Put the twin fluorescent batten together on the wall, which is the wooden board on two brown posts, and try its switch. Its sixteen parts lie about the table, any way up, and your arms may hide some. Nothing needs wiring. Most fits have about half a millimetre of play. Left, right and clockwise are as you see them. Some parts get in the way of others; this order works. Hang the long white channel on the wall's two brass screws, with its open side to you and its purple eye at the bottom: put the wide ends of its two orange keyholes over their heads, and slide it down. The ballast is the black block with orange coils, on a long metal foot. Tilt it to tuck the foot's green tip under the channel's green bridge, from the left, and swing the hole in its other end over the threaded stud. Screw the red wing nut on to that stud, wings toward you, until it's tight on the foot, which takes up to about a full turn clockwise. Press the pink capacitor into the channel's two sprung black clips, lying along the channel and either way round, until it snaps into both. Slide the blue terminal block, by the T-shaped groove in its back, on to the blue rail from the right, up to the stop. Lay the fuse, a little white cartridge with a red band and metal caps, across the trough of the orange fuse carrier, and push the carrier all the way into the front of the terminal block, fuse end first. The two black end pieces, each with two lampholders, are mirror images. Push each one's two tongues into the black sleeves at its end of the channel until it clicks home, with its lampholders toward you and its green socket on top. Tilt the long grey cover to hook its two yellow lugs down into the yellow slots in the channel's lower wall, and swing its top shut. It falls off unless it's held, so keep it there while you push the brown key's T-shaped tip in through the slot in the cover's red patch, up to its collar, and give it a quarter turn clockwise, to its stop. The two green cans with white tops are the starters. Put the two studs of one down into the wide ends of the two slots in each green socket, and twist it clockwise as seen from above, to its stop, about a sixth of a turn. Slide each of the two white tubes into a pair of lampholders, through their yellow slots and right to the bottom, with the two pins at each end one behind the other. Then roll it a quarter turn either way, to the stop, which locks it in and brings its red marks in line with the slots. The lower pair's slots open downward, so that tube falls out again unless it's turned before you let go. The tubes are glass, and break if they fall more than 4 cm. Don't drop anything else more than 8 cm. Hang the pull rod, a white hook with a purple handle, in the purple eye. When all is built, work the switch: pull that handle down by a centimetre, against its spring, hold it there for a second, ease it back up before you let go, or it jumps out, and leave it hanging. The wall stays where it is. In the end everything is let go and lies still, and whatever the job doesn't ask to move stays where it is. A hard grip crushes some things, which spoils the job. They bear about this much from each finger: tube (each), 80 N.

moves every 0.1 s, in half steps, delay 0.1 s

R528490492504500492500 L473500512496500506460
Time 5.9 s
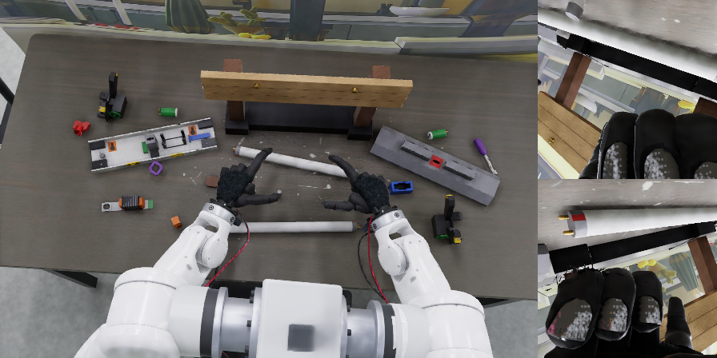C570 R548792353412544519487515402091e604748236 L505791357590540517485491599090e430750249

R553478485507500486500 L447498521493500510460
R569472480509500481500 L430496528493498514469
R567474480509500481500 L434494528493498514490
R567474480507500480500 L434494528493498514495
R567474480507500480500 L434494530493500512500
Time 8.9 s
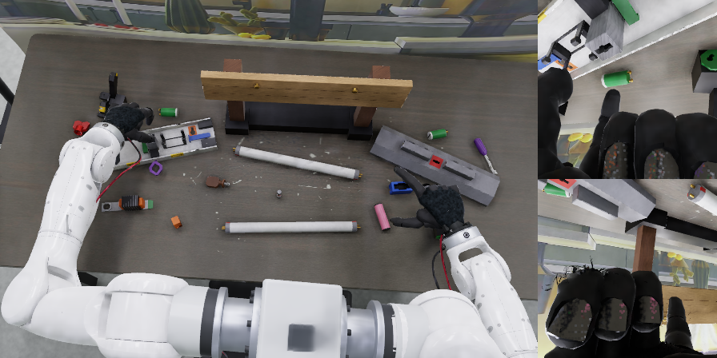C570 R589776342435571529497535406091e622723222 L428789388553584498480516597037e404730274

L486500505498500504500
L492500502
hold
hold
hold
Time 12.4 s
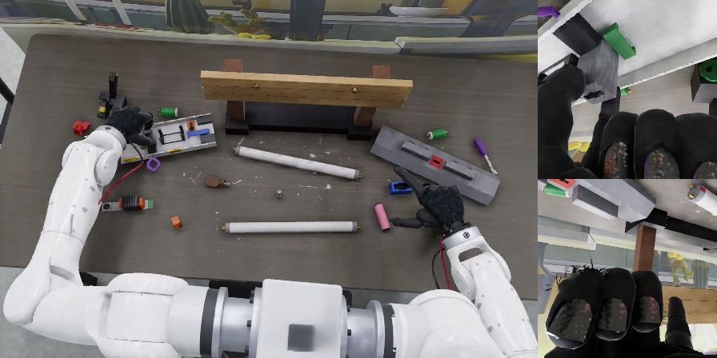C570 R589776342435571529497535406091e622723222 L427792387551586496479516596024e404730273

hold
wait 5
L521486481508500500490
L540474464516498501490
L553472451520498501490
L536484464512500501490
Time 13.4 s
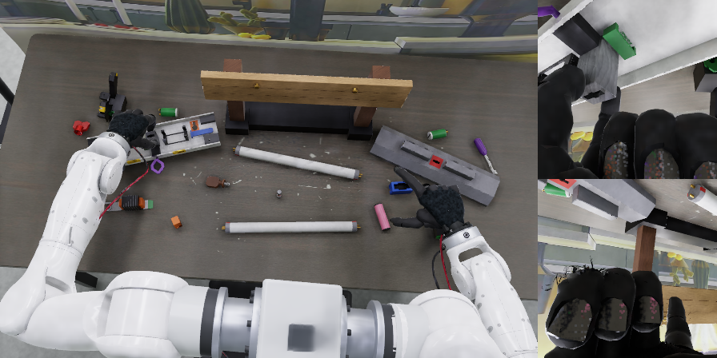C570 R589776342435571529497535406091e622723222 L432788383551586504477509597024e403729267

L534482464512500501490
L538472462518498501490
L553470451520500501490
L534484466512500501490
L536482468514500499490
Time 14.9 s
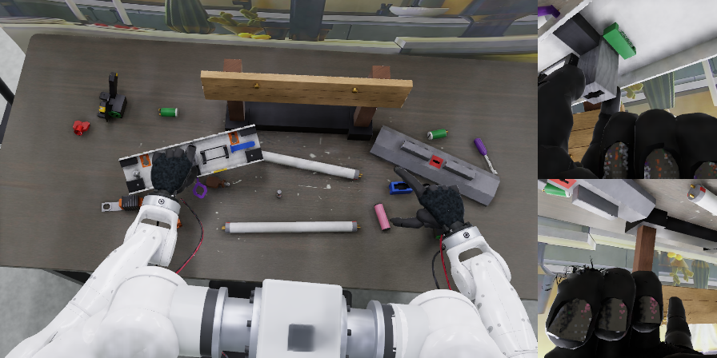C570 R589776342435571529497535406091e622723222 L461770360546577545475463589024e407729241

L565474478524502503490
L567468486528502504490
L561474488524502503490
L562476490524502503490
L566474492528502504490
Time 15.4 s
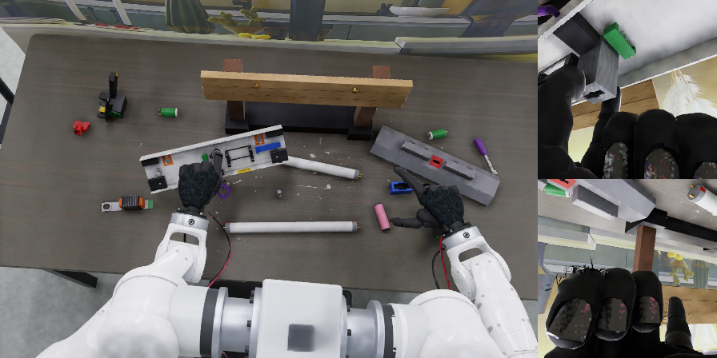C570 R589776342435571529497535406091e622723222 L478763355543566562479441578024e415736240

L560476494524504503490
L560478498524504505490
L566474502528504506490
L560478502524504503490
L557478509524504503490
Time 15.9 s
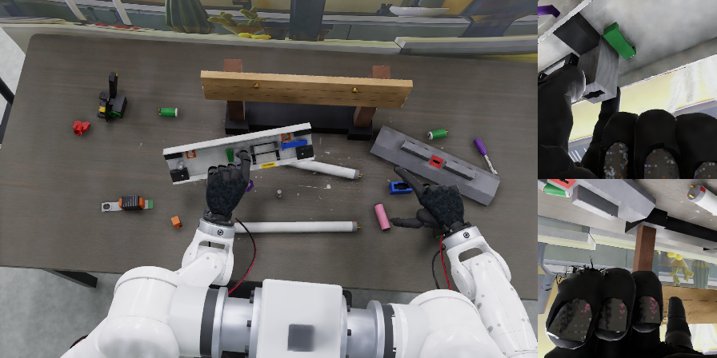C570 R589776342435571529497535406091e622723222 L492757354543553573483425564024e423744242

L563478514528506506490
L557480515524506505490e551534519
L553484523524506505490e554532525
L558484533526506506490
L554486533524506507490
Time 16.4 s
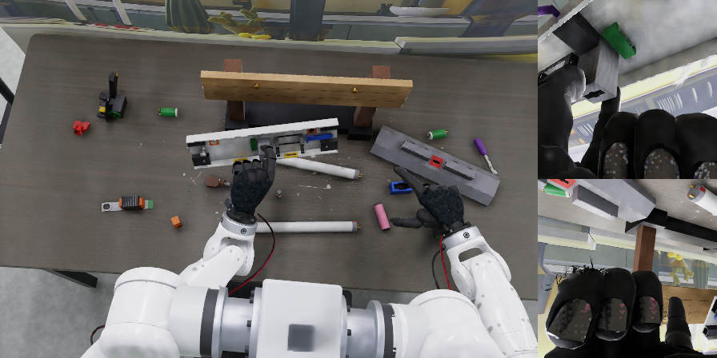C570 R589776342435571529497535406091e622723222 L505753358544539581490413547024e434752248

L552486537524508505490
L555488543524510505490
L553488543522510505490
L532492526514506503490
L525494523510504503490e530508526
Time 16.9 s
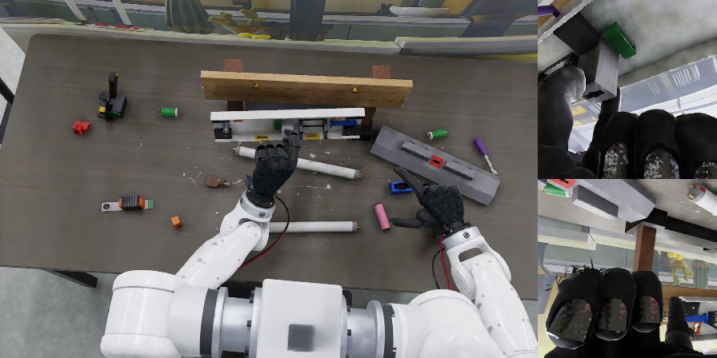C570 R589776342435571529497535406091e622723222 L517751367549525584497405530024e444757261

L527496522512504503490e534506526
L528492524512504501490
L521494521510504501490
L517494515508504502490
L517494511506502502490
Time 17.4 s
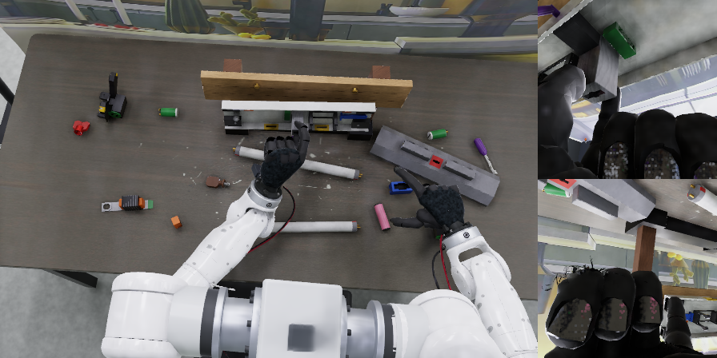C570 R589776342435571529497535406091e622723222 L523751373551519584500402522024e450758268

L517494511506502502490
L517492509508504502490
L515494509506504502490
L515494509504502500490
L510494503
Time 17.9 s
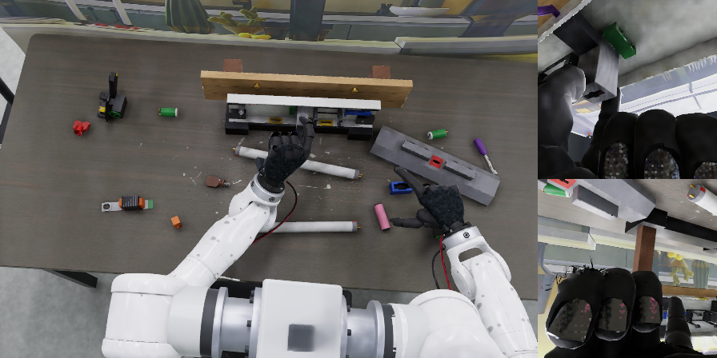C570 R589776342435571529497535406091e622723222 L525750375552516584502402518024e452758272

L506494500
L504496500
L504496500
L504496500
L504496498
hold
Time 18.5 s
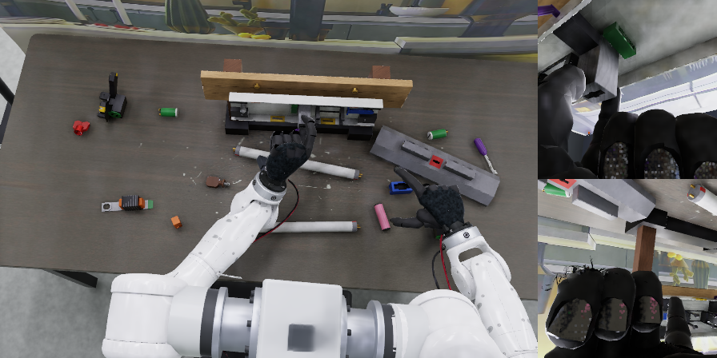C570 R589776342435571529497535406091e622723222 L526750375553515584501402517024e453758273

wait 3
L501500510
L501500518502500500490
L499500522
L499500514
L499500512
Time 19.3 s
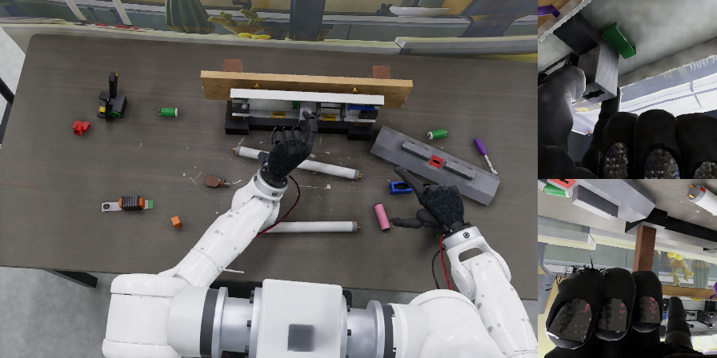C570 R589776342435571529497535406091e622723222 L527749378553514584501401516024e455758276

L499502514502500500490
L497500518
L497500518
L499500512
L498502506
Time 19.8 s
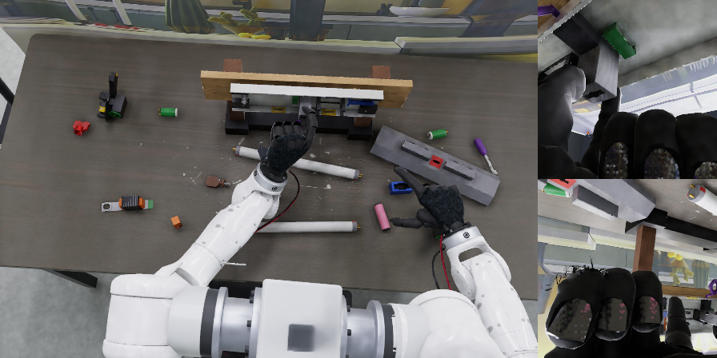C570 R589776342435571529497535406091e622723222 L527749381553513584501401515024e456758278

hold
hold
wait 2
L500500504
L500500508
L500500508
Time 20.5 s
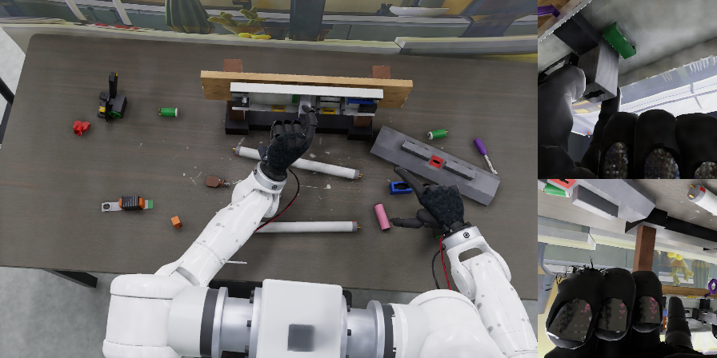C570 R589776342435571529497535406091e622723222 L527750382553514584501401515024e456758279

L498500508
L500500508
L501500510
L501500510
L499500510
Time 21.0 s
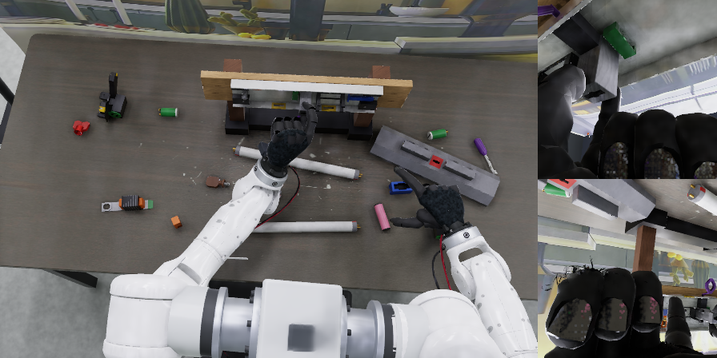C570 R589776342435571529497535406091e622723222 L527750384553514584501401515024e457757280

L498498508
L500500508
L500500506
L500500500
hold
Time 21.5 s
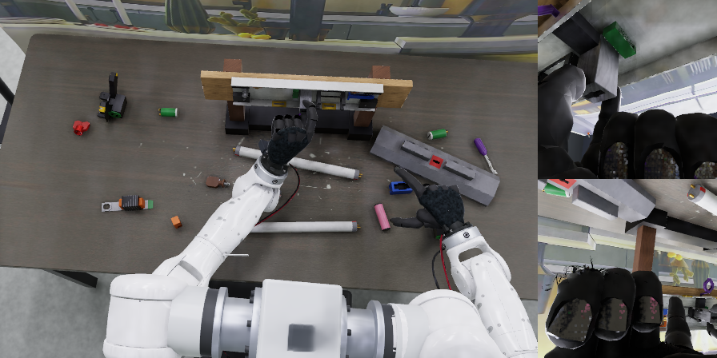C570 R589776342435571529497535406091e622723222 L527750385553513584501401515024e458757282

hold
hold
L498504502
L496506504
L496510504
L498510504
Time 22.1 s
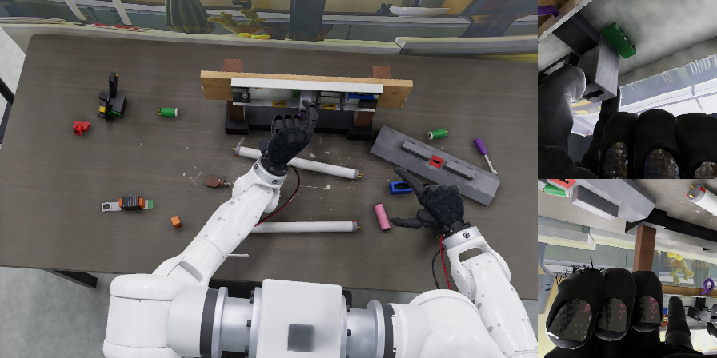C570 R589776342435571529497535406091e622723222 L527750385553513584501401515024e458757282

L498512504
L498512504
L496516504
L496520504
L496522504
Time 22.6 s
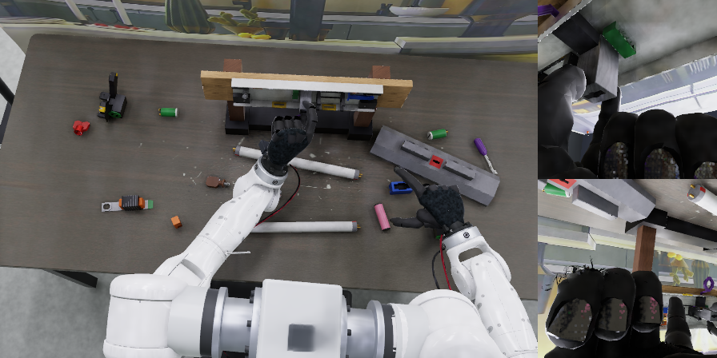C570 R589776342435571529497535406091e622723222 L527751385553511584501401513024e459757282

L496526504
L496526502
L496524502
L496524502494500502490
L496524502494500502490
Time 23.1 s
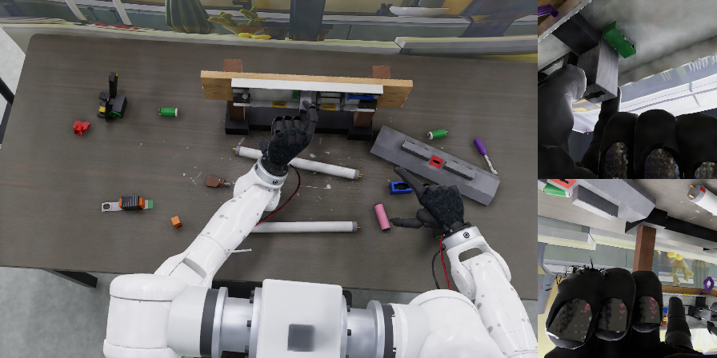C570 R589776342435571529497535406091e622723222 L527751385553510584500401512024e460757283

L498524502494500502490
L498520502
L498512502
L498510502
L498510502
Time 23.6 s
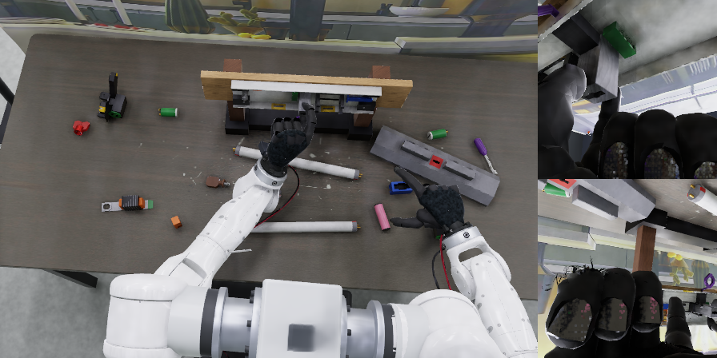C570 R589776342435571529497535406091e622723222 L527753385553512584501401513024e460757283

L498506500
L498502496
L498502496
hold
hold
hold
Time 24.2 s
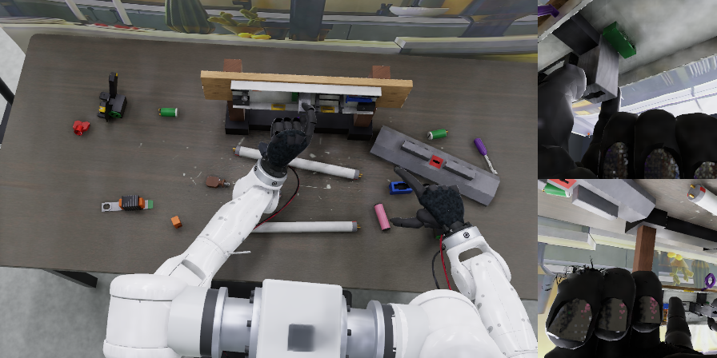C570 R589776342435571529497535406091e622723222 L527753385553513584501401515024e459757282

hold
hold
L500502500500500502516
L500502500500500500516
L500502500500500500514
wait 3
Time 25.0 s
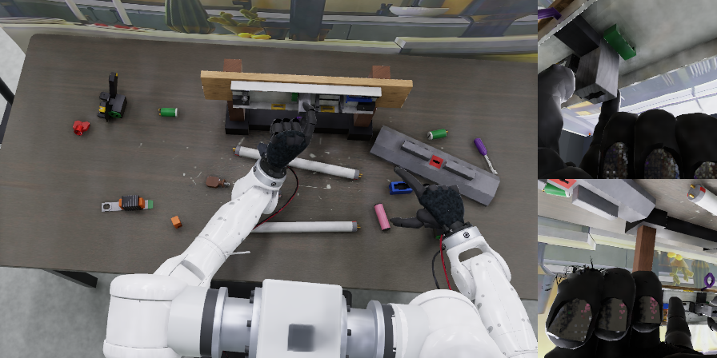C570 R589776342435571529497535406091e622723222 L526754385553513584501401515033e458757281

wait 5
L494496470
L488492441
L485496425
L466504440488502499500
L445510455478502497500
L438514464476502497500
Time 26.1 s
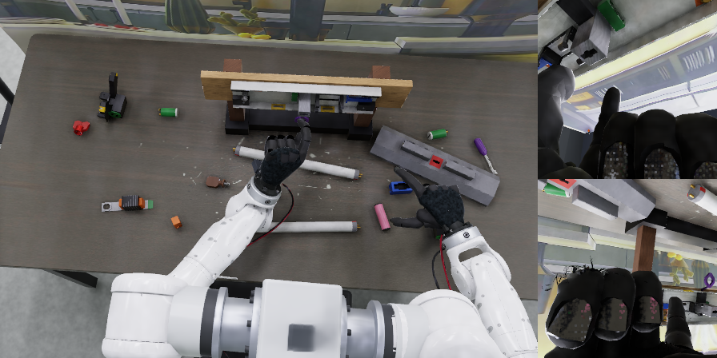C570 R589776342435571529497535406091e622723222 L521752373554517583501402519033e450758270

L438514468476502497500
L434514470474502498500
L436514474476502497500
L438516474476502497500
L434518474472502498500
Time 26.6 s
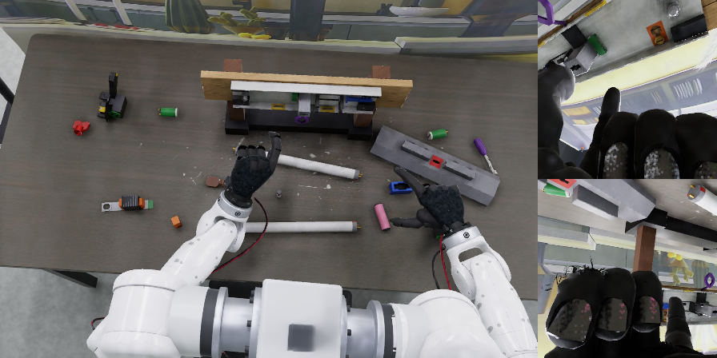C570 R589776342435571529497535406091e622723222 L504756365557534575499409542033e433752256

L438516474474502500500
L438516476476504499500
L434518476474504498500
L439518480476502499500
L441520480476502499500
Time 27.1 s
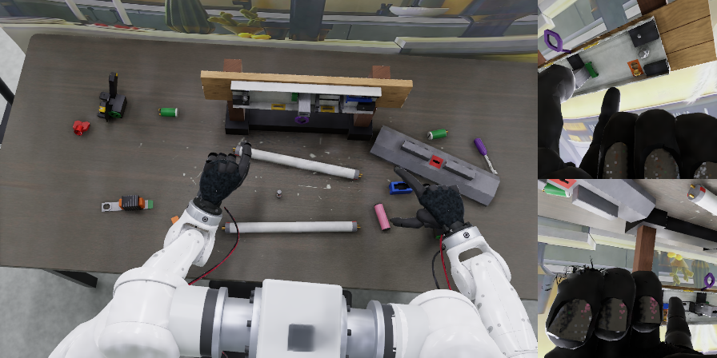C570 R589776342435571529497535406091e622723222 L490760360559548565499420560033e420744248

L437522480472502498500
L441520483476502499500
L443520483476504499500
L437524484472504498500
L443522485476502499500
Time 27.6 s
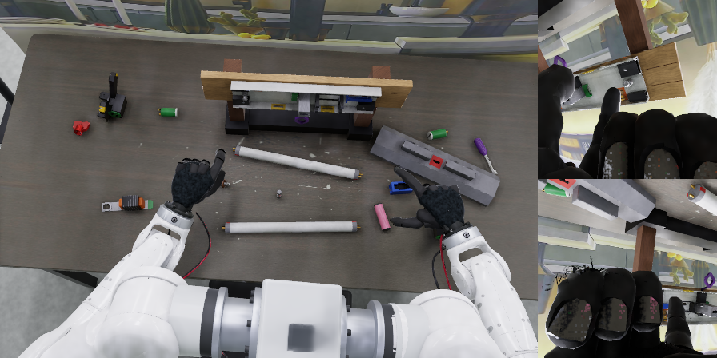C570 R589776342435571529497535406091e622723222 L475765356562559551498436577033e409732243

L443522485476502499500
L437524484472504498500
L443522487476502499500
L443524487476502501500
L437528484472504500500
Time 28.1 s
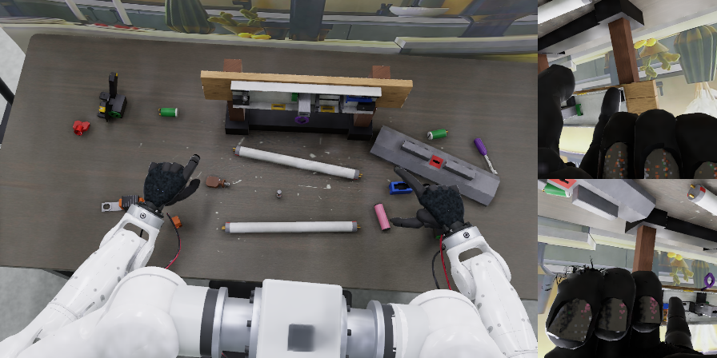C570 R589776342435571529497535406091e622723222 L460771353565568534499456590033e400719242

L441524487476502499500
L441526489476502499500
L437530488472504500500
L441526491476502501500
L442526493476502499500
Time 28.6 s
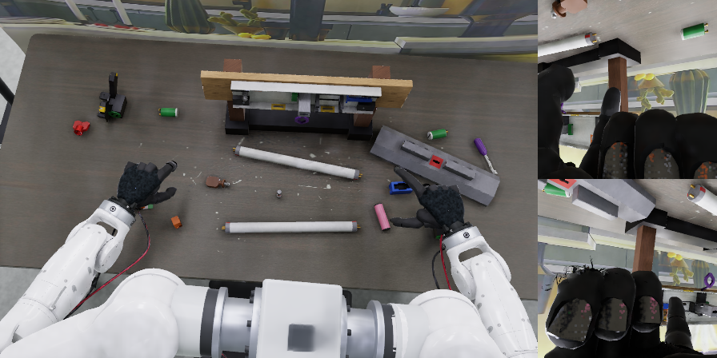C570 R589776342435571529497535406091e622723222 L445777350567573517501477597033e396710244

L437530492472502498500
L444526495476502499500
L444528495476502499500
L438532496472504500500
L444526499476502501500
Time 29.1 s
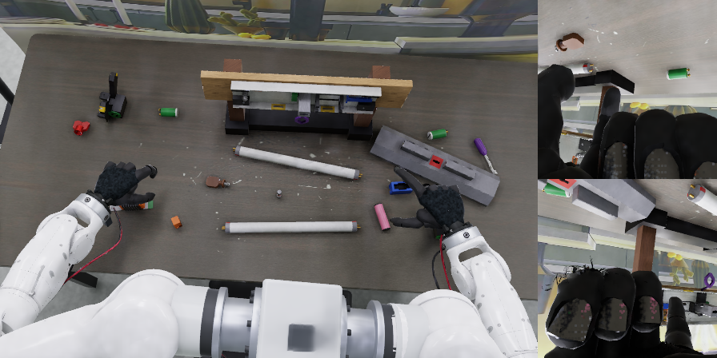C570 R589776342435571529497535406091e622723222 L433783348569572500503498600033e393706249

L448526503476502499500
L448530499474504498500
L446528501478502499500
L468518502488500501500
L476516499490502501500
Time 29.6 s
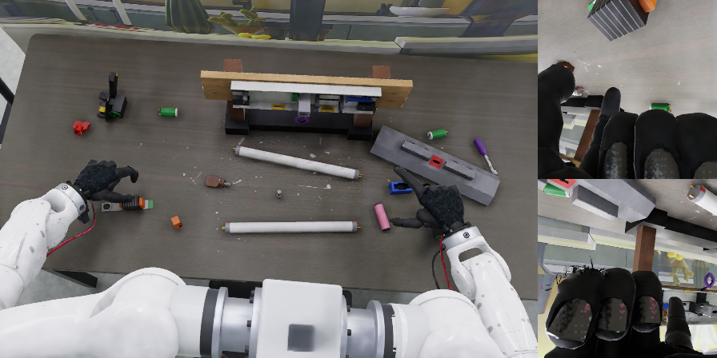C570 R589776342435571529497535406091e622723222 L420790348570570484505518598033e391702259

L478514499488502499500
L472512504488500501500
L478510503490502501500
L482508503492502500500
L486508503494500498500
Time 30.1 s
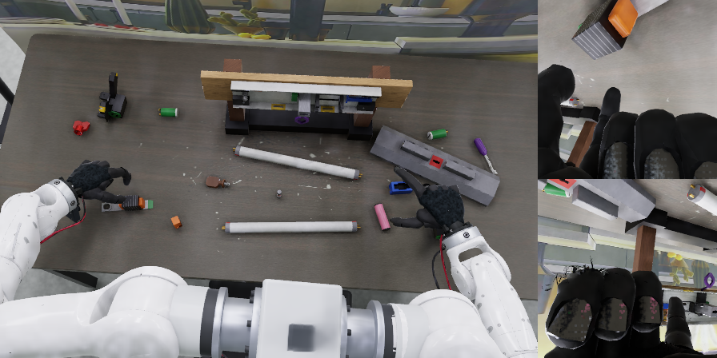C570 R589776342435571529497535406091e622723222 L415792348570567476507526596033e391704262

L486506501494500498500
L486506501
L486506503494500500500
L492506500
hold
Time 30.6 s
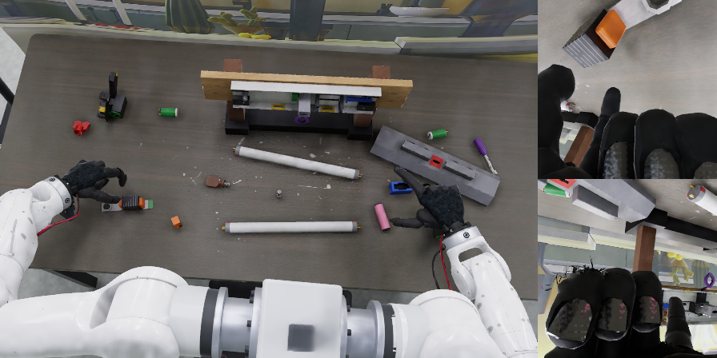C570 R589776342435571529497535406091e622723222 L411794349570566473507531595033e392708263

hold
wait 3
L508514494500500500508
L513528489500498500508
L510522491
L510518493
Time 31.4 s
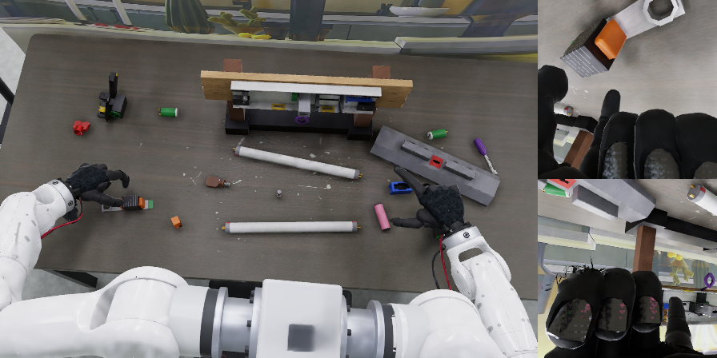C570 R589776342435571529497535406091e622723222 L413798347571565473506532594040e393710263

L510520495
L510524491
L504512496
L504510498
L504512498
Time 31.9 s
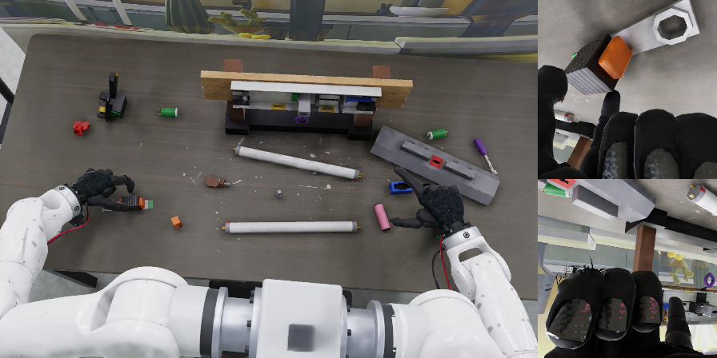C570 R589776342435571529497535406091e622723222 L415802346571566473507532595040e394713262

L506514496
L504512498
L504512496
L504510498e498498506
L502506500e498494506
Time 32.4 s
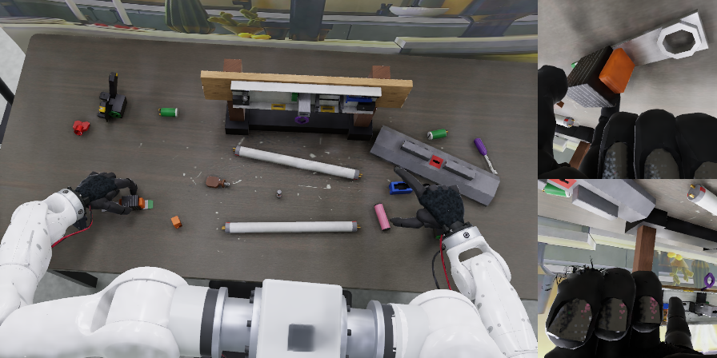C570 R589776342435571529497535406091e622723222 L416805344571565473507532595040e395715262

hold
hold
hold
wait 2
L498498500500498498460
L500500500500498498460
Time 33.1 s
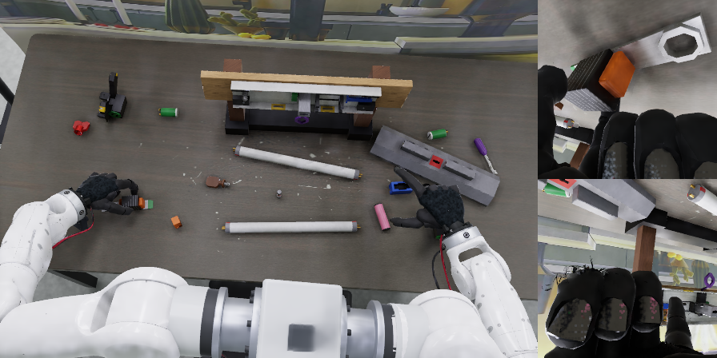C570 R589776342435571529497535406091e622723222 L416805345571565474506531595031e394714262

L500502498500500500473
L500500498500500500473
L500500498500500500473
L500484498
L500466498
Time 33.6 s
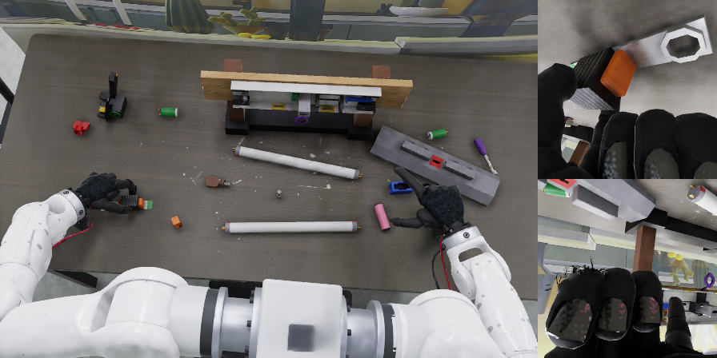C570 R589776342435571529497535406091e622723222 L416805344571565474506532595031e394713262

L500454502
L502454500
L504474498
L504492498
hold
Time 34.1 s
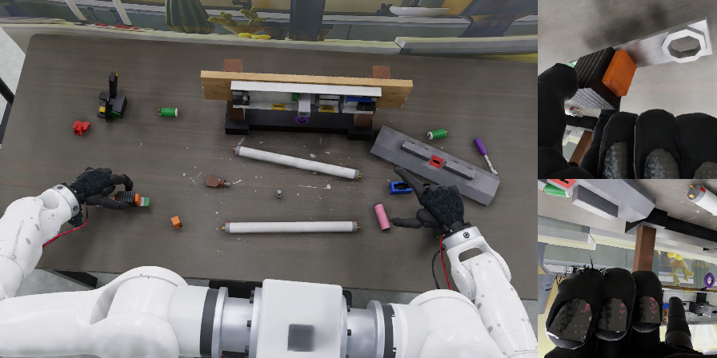C570 R589776342435571529497535406091e622723222 L416796344571566474506531595030e391703264

hold
hold
L527486510514500501490
L551474521526498502490
L551478511522500501490
L553480509522500503490
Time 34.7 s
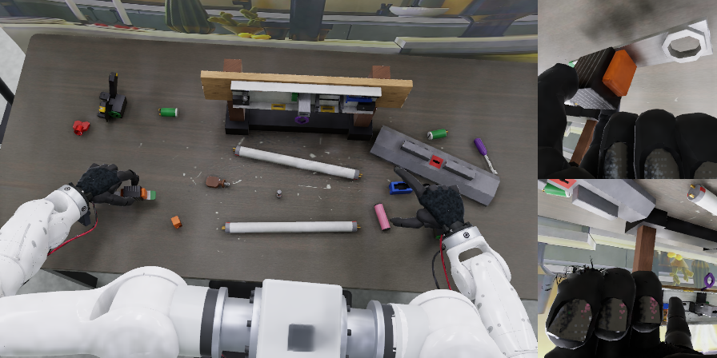C570 R589776342435571529497535406091e622723222 L422793348570569483504520598030e390700264

L557476517526498504490
L551476513522502501490
L551478513522500501490
L555472521528498502490
L553472517524500501490
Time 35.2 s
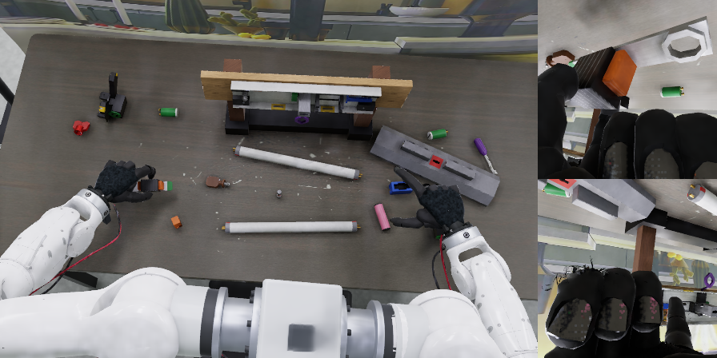C570 R589776342435571529497535406091e622723222 L435787352568574501502496600030e391701261

L551474519524498501490
L557470523528498502490
L551474519524498501490
L549472521524498501490
L557470523530498502490
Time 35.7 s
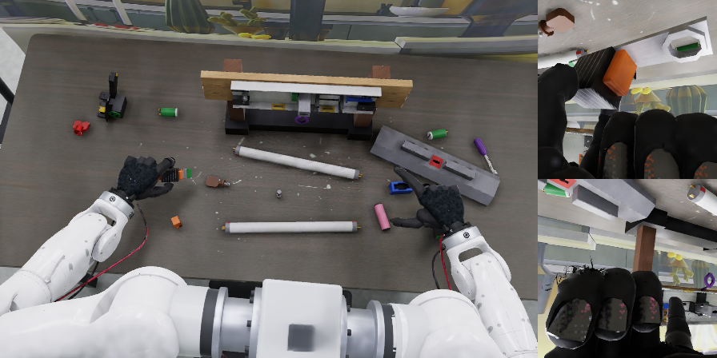C570 R589776342435571529497535406091e622723222 L447782356565574518501476597030e393709257

L551472519524500501490
L551472519524498501490
L556468525530498502490
L551474517524498499490
L547474521524498501490
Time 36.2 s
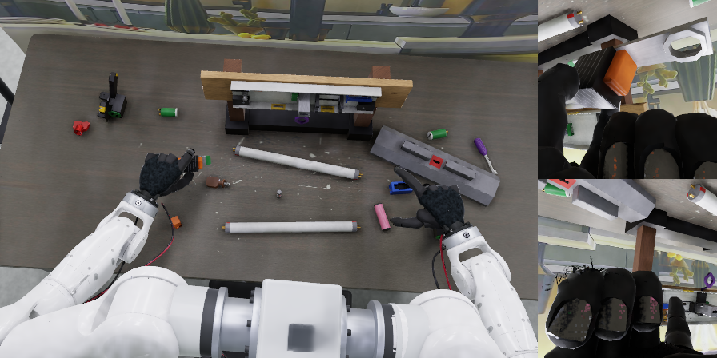C570 R589776342435571529497535406091e622723222 L460776361563569535500455589030e398721254

L558470525530498502490
L549474519524498501490
L547474519524498501490
L556470525530498504490
L547476519522498501490
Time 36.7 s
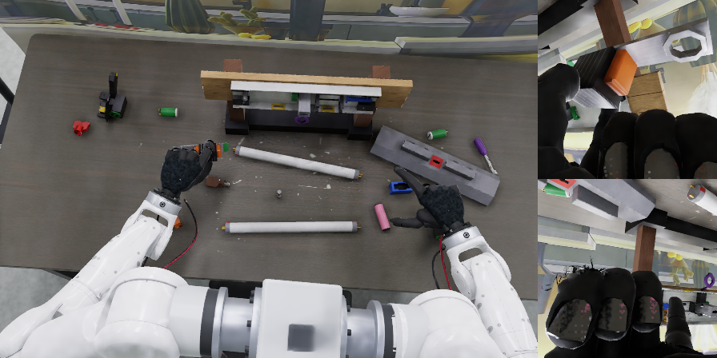C570 R589776342435571529497535406091e622723222 L471770365561562550500437578029e405731255

L547474519522498501490
L555470523530498504490
L549474519524500501490
L545476521524498501490
L554472525530496504490
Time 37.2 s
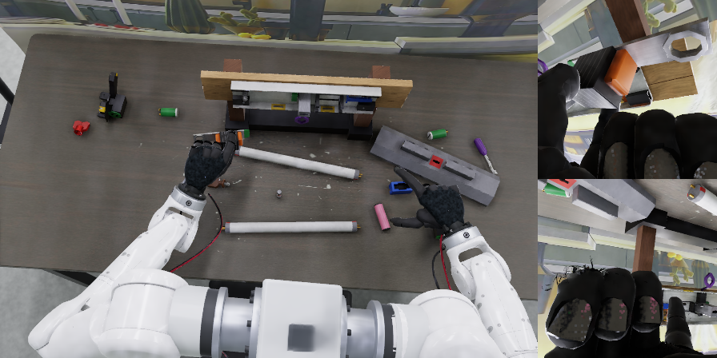C570 R589776342435571529497535406091e622723222 L484764371558549565501420560029e415742259

L549476519522498503490
L545476519522500503490
L547476521526498502490
L547476519524498501490
L527486512512500501490
